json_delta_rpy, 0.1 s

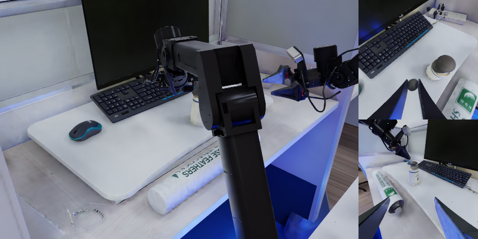R 342 -236 109, 66 73 -17, 75 -67 1, 87. L 499 6 128, 52 -53 -67, -72 -70 0, 21. Camera -117 614 516, 62 -62 -49, -71 -70 0

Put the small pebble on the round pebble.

{"right": {"grip": 1.00}, "left": {"position": {"x": -8.5, "y": -12.1, "z": 3.3}, "grip": 0.21}}
